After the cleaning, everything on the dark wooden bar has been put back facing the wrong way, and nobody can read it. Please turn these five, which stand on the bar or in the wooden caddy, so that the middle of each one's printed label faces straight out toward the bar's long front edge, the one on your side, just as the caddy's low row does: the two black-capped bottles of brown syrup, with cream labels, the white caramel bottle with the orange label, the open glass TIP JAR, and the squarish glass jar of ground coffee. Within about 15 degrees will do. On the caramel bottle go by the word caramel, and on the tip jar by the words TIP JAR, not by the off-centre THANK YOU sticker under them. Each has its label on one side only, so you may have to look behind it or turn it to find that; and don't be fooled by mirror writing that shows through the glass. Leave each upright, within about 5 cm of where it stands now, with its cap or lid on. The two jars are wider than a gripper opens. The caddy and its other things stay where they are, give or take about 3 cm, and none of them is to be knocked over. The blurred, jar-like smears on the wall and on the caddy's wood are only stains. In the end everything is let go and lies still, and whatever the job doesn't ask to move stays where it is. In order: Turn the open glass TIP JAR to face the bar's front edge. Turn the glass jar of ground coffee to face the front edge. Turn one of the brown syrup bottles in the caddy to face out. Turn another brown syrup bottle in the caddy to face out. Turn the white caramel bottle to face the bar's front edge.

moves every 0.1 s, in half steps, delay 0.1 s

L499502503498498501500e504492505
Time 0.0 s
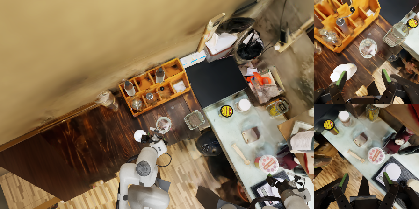C578 R673821212515589544595500469086e612777075 L498818268516587547596498472086e471778119

L498508511491490499500e513474523
L496518523480478499500e526446548
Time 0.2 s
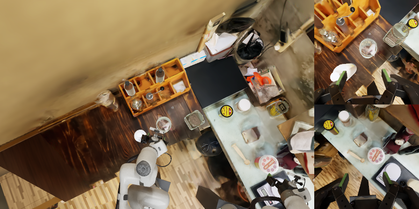C578 R673821212515589544595500469086e612777075 L498818268515588546597496475086e472775121

L496526536473470501500e540424575
L499534543468466501500e546418596
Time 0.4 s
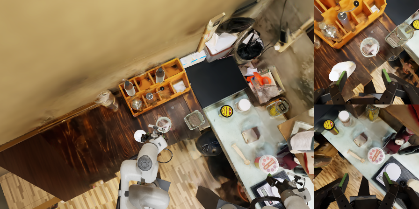C578 R673821212515589544595500469086e612777075 L498821271512591540598494483086e474771126

L503542548467464502500e547422611
L505552549465462502500e543430623
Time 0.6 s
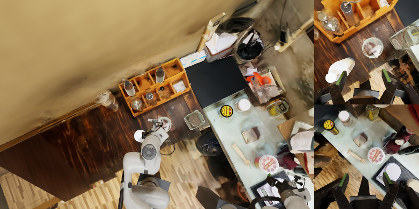C578 R673821212515589544595500469086e612777075 L497825275507595530600493497086e478763136

L511558547465462502500e538442629
L511558543468466501500e531458621
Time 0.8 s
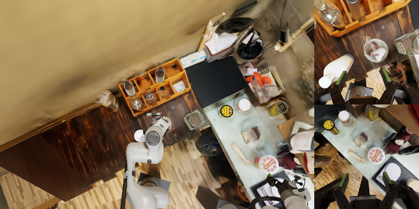C578 R673821212515589544595500469086e612777075 L499833281502599515599495516086e483755152

L509552535475472501500e525474604
L509542524482478502500e518484579
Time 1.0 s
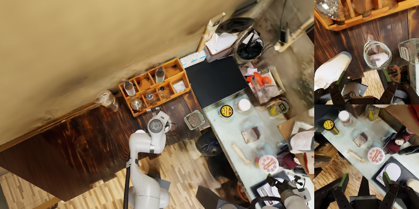C578 R673821212515589544595500469086e612777075 L499840285501600505596498527086e486751163

L507524514488486502500e510494545
L504506505496496501500e504498518
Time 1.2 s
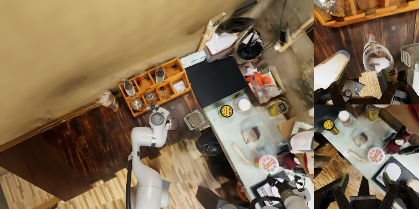C578 R673821212515589544595500469086e612777075 L500843287500600500595500532086e487750169

hold
hold
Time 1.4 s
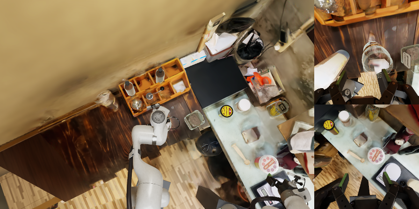C578 R673821212515589544595500469086e612777075 L500842287500600500595500533086e487750170

hold
hold
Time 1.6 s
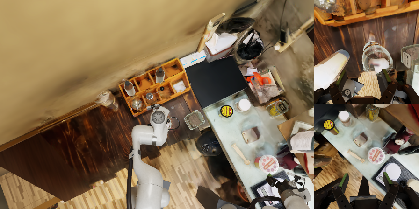C578 R673821212515589544595500469086e612777075 L500843287500600500595500532086e487750170

hold
R497500503 L498504501500500500489
R493502505 L500510500500500500489
R485504512500496500500 L500520500500500500466
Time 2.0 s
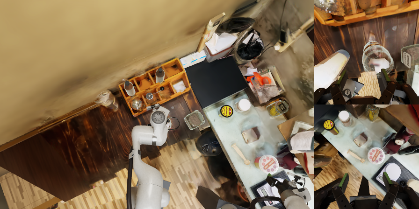C578 R673821212515589544595500469086e612777075 L500843287500600500595500533079e487750170

R480506516 L500528500500500500475
R473508520500492500500 L500534500500500500465
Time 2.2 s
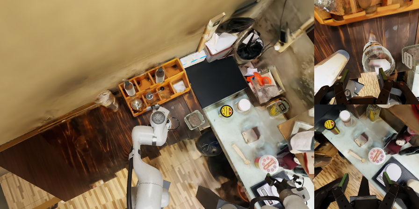C578 R670822214514589544596500471086e613777076 L500846286500600500595500532064e487750171

R472510523500492500500 L501536502500500500475
R463512528501490502495 L501528502500500500460
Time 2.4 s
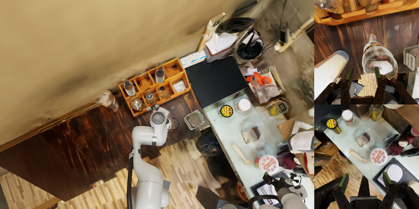C578 R667823216513589545597499474086e615776076 L500850286500600500595500532045e487750172

R459512534501490502495 L501520502500500500460
R452512537500488500495 L500506500500500500463
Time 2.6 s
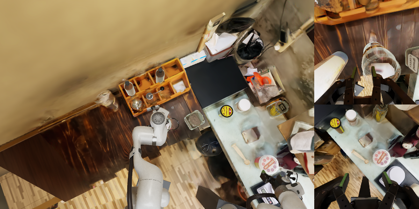C578 R663824219510589545598500478080e617774077 L500852286500600500595500532027e487750172

R452514537500488500500 L500502500500500500473
R452514537500488500500 L501500502500500500482
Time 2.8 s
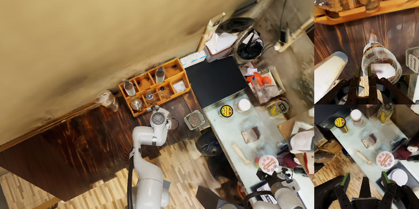C578 R658825223508589545598500483079e620772078 L500852286500600500595500532010e487750173

R454514538500488500500 L501500502500500500490
R452514539498488501495 L501498502500500500490
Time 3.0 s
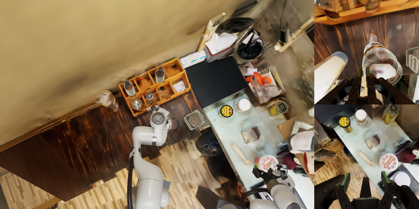C578 R653827227507589546599499487079e622770080 L500852286500600500595500532010e487750173

R452512539499488503495 L501496502500500500490
R452512539501488502495 L500494506500512500490
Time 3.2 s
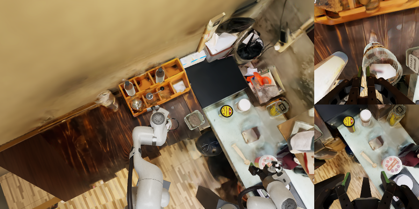C578 R648828231504589545600500492074e624767083 L500852286500600500595500532010e487750173

R452512537500488500500 L499490509500524500490
R452514537500488500500 L498492518499540498490
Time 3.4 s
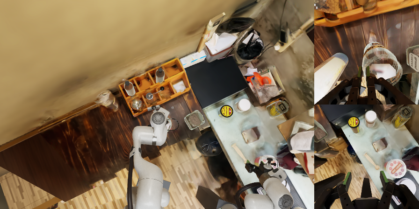C578 R643830234502589546600500497073e627765087 L500852287499600500597501523010e487750174

R452512539500488500500 L497494522499552498490
R452514539500488500500 L499496526499558498490
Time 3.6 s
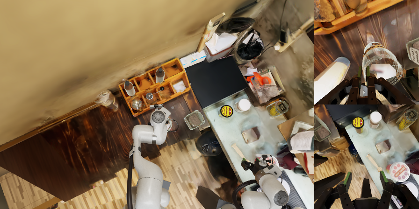C578 R638831238500589546600499501073e628762090 L500852289500600499600500504010e487750176

R452512537498488501500 L501496525502560499490
R452512539499488503493 L504494524502560499490
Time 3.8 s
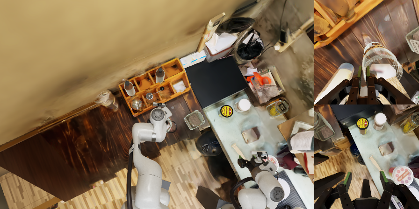C578 R633833242498589545600499506073e630759095 L500851292500600500598500480010e486750178

R452512539501488502493 L506496523500560500490
R452514539500488500494 L511496524500560500490
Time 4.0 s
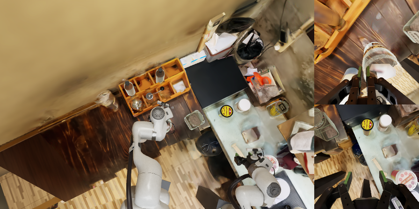C578 R628834246495589545599500510065e631757100 L501851294500600500591500458010e486750181

R452514537500488500500 L513496523499562498490
R452512539498488501500 L513496519499562498490
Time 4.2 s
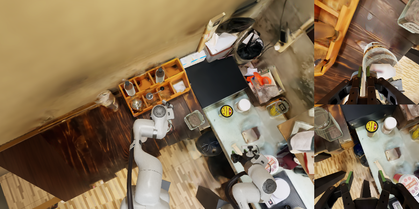C578 R623835249494589544599499515065e632755105 L502852296500600500578500438010e486750183

R452512539500488500500 L517496517500560500490
R450512537500488500495 L520496514500560500490
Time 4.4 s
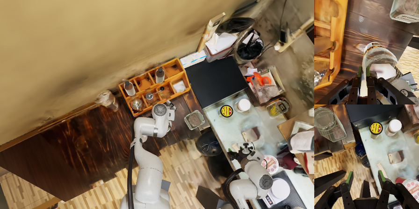C578 R618837253492590544598499519065e632753110 L504852298500600500562500421010e487750185

R452512537501488502495 L519496512500560500490
R452514537499486503495 L519496510499560498490
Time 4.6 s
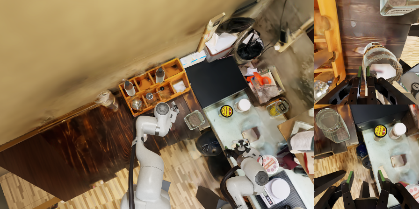C578 R612838257490589544597500524060e632752115 L506852299499600500541500409010e487750187

R452512539498486501500 L522496509499562498490
R452512539500488500500 L525496506499562498490
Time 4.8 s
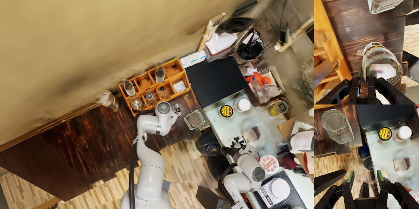C578 R609839260488590543596500528059e632751120 L508852300500600500524500403010e487750187

R452512539500488500500 L524496502500560500490
R452514537500488500496 L523496498500560500490
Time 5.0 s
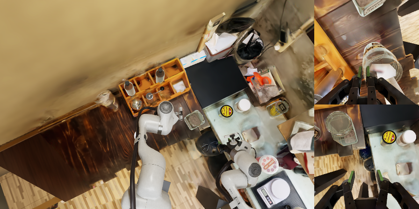C578 R604841264486590542595499532058e631750125 L510852301500600500501500400010e487750188

R452514539499488503500 L522496496500560500490
R452512539501488502494 L519496493500560500490
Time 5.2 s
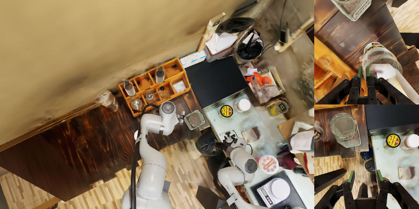C578 R597843268484590541593500537053e630750132 L514852300500600500472500404010e488750188

R452512539500488500500 L518496491498560501490
R452512539500488500500 L519496487498562501490
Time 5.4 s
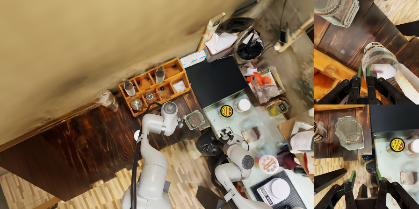C578 R593844271482590541591500541052e630750136 L515852300500600500456500410010e488750188

R452514539498486501500 L518494485499562498490
R455514535498488501500 L515494482501560497490
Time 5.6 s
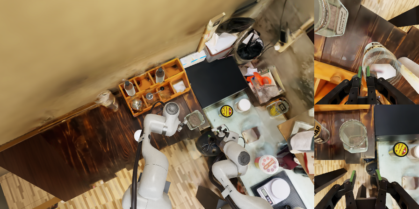C578 R587845276480590539589500546052e628750143 L518852298499600500431499428010e488750188

R457512535500490500500 L511496479499560498490
R462508529500490500494 L511498479500556500490
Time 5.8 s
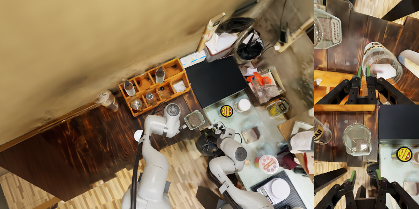C578 R583847279478590538587500550052e627751148 L519851296500600500416500446010e487750186

R467508527500490500494 L509498484500550500490
R475506520498494501495 L504500488502534499490
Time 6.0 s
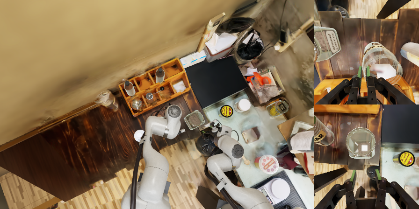C578 R579848282477590537585499553045e625752152 L521852294500600499407499463010e487750185

R478506516498496501500 L501502491502520499490
R484504510 L501502496500508500490
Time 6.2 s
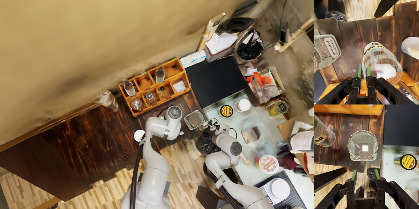C578 R577848284477590537584500554045e625752154 L521852293500600500405500470010e487750184

R490502508500496500500 L499500498
R495502504
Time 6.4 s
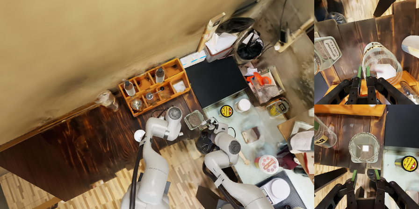C578 R576849284476590536583500555045e624753155 L521852293500600500404500471010e486750184

hold
hold
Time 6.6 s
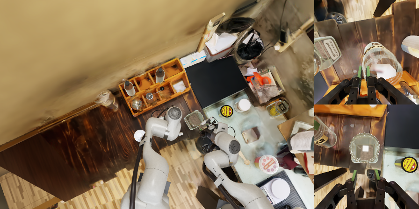C578 R576849284476590536583500555045e624753155 L521852293500600500404500471010e486750184

hold
hold
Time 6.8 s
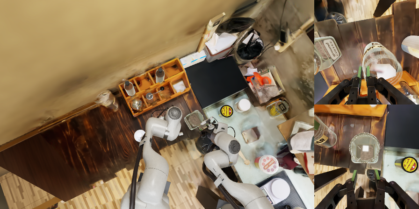C578 R576849284476590536583500555045e624753155 L521852293500600500404500471010e486750184

L499500498500500500530
L499502498500500500530
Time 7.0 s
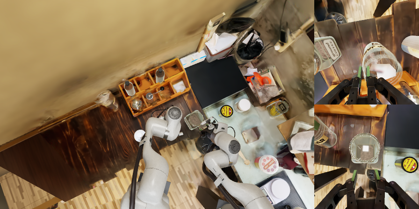C578 R576849285476590536583500555045e624753155 L521852293500600500404500471010e486750184

L499500498500500500529
L500500500500500500520
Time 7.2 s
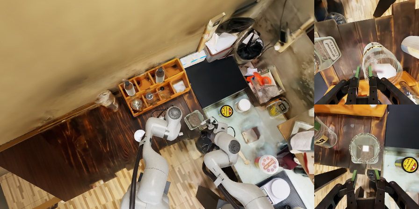C578 R576849285476590536583500555045e624753155 L521852293500600500404500471028e486750184

L500490500500500500511
L500480500
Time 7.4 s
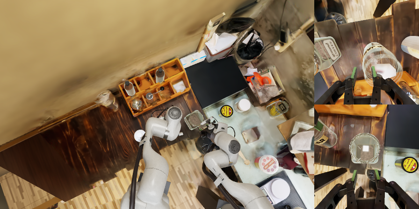C578 R576849285476590536583500556045e624753155 L521852293500600500404500471040e486750184

L508458505497498499500
L517448511495496498500
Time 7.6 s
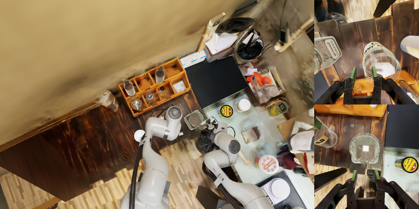C578 R576849285476590536583500556045e624753155 L521848294500600500405500470040e486750184

L549454529483490494500
L572472546473484491500
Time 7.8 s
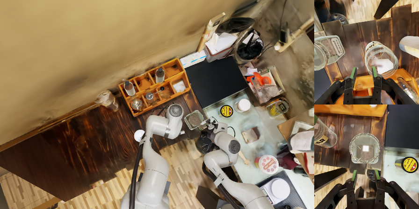C578 R576849285476590536583500556045e624753155 L525842295502600495406501466040e488750188

L599500568465480487500
L608512575462476484500
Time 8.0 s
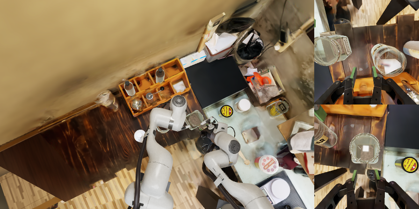C578 R576849285476590536583500556045e624753155 L535842302507598483409500459040e494753201

L601522567466478483504
L589526563470480483500
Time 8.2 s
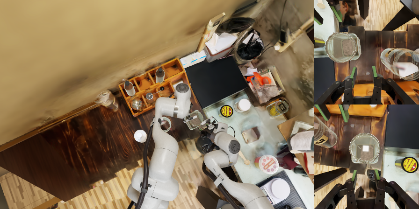C578 R576849285476590536583500556045e624753155 L546845309515595472413499451040e499759215

L560520542480486486500
L540512528486492490500
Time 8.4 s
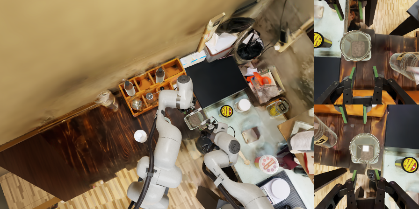C578 R576849285476590536583500556045e624753155 L553849314522591465416499446044e503765224

L517500511494496496500
L505498502
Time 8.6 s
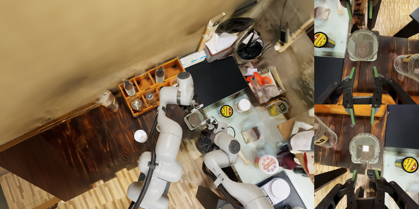C578 R576849285476590536583500556045e624753155 L555849315524590463417499445044e504768228

hold
hold
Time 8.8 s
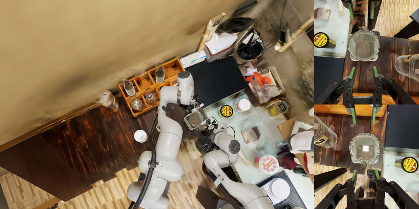C578 R576849285476590536583500556045e624753155 L555849315524590463417499445044e504768228

hold
hold
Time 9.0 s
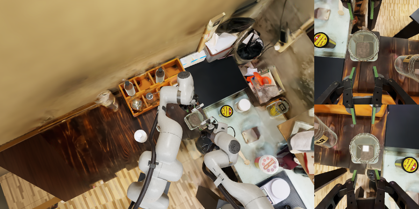C578 R576849285476590536583500556045e624753155 L555849315524590463417499445044e504768228

R500510500500502500500 L503512501499502498500
R497522499500504500500 L503522501500504500500
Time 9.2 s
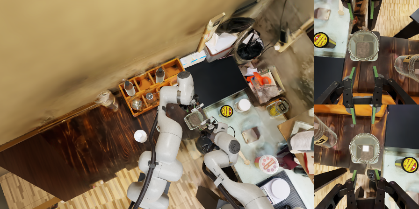C578 R576849285476590536583500555045e624753156 L555849315524590463416500445044e504768228

R495548498500508500500 L506548504500508500500
R492564496502512499500 L506564504502512499500
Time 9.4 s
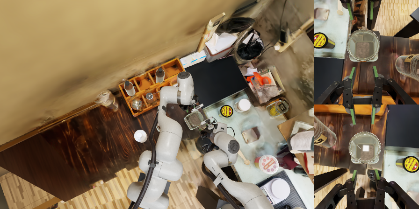C578 R575853284476590536585501553045e624754158 L556853315523590462415499447044e504770230

R494568500502510499500 L505570502500508500500
R492562503502506499500 L504562501500506500500
